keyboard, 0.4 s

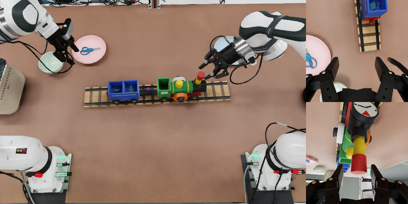R 225 823 462, -66 72 -21, 33 2 -94, 53. L -369 796 532, 30 94 -16, -7 -15 -99, 74. Camera 1035, -1 93 36, 100 1 0

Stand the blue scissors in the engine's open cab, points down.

R> d66 r11 w38 i10 q7 l12 L> a23 f60 w65 i4 q6 l3
